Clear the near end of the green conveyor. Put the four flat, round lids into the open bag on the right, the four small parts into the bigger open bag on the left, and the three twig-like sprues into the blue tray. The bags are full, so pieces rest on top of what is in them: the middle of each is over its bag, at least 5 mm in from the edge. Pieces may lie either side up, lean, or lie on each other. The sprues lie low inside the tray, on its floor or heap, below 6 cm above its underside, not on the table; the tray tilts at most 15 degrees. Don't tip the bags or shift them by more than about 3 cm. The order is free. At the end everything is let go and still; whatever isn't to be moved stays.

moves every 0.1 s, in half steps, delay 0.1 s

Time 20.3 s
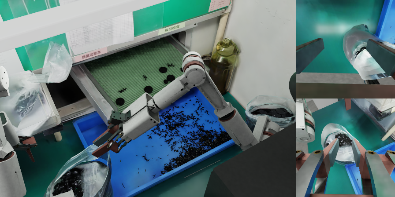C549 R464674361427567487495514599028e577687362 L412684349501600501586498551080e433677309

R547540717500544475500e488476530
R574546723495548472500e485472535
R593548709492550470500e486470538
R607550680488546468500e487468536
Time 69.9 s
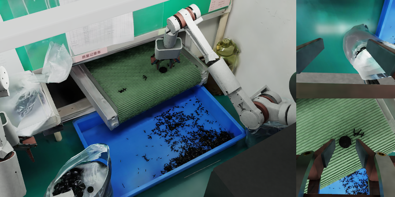C549 R515705471497590543600499509043e575672385 L412684349501600501586498551080e433677309

hold
R500506504
R499514506
R499520506
R498518508e519506520
R500512504e521504523
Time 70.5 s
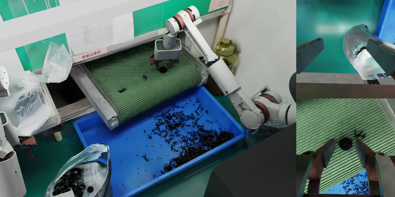C549 R514707473496590544600500509043e575673386 L412684349501600501586498551080e433677309

R506510510
R501512507
R501514507
R501508503500500500478
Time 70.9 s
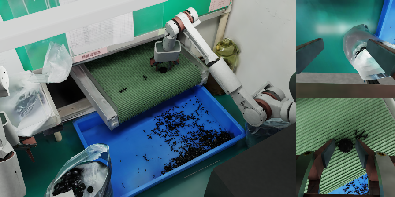C549 R514709474497590544600499509043e578673389 L412684349501600501586498551080e433677309

R500502500500500500478e508502509
R500502500500500500484e508502509
R505502503500500500491
R502502501500500500491
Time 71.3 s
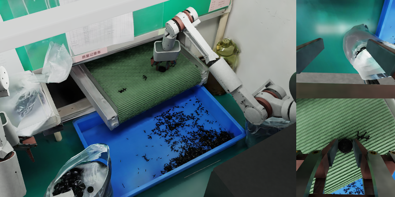C549 R513709474495590544600500509031e579673390 L412684349501600501586498551080e433677309

R500502500500500500491
R501492494
R503482490
R501476489
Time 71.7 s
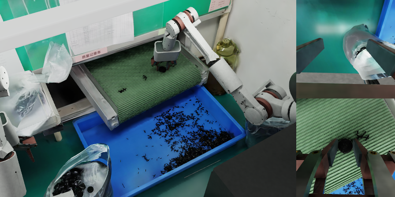C549 R514709474496590544600500509031e579673390 L412684349501600501586498551080e433677309

R500474488
R500480488e505496512
R500488496e508496514
R503496502
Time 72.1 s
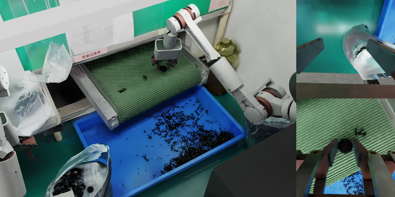C549 R514705471496590543600500509031e579673390 L412684349501600501586498551080e433677309

hold
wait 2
R505498498501502498490e499500497
R520492493504504497490e500510488
R538484485507508495490e501522473
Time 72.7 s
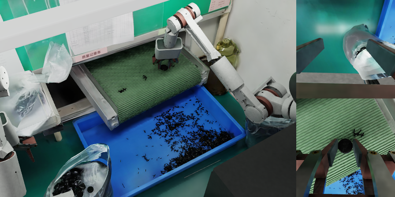C549 R515704471497589545600499508031e580674390 L412684349501600501586498551080e433677309

R560478472510514494490e500530459
R580470460510520494490e503538446
R600470449510526494490e505542438
R619470436509532496490e507544431
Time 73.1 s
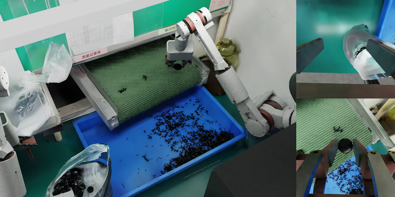C549 R530698465507586551600495495031e580680381 L412684349501600501586498551080e433677309

R635472420505538498490e508544424
R645478405503542502490e509540420
R648484393500544504490e511536419
R646494383496546507490e510530421
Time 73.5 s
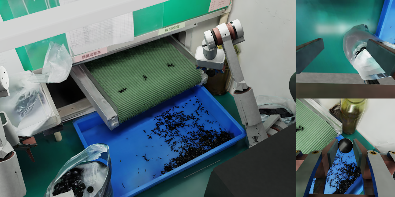C549 R556692451521583551595494470031e581688368 L412684349501600501586498551080e433677309

R635500383495546509490e510524425
R615506386493540508490e510518434
R591508400493534508490e510514446
R567508423493526508490e506508460
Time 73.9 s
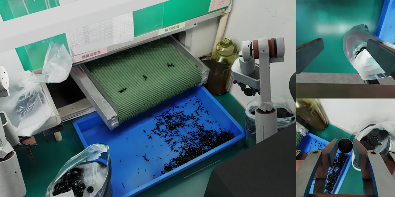C549 R585691426532586539580497440031e584693353 L412684349501600501586498551080e433677309

R538506453495516504490e502504476
R514502483499506502490e501502489
hold
hold
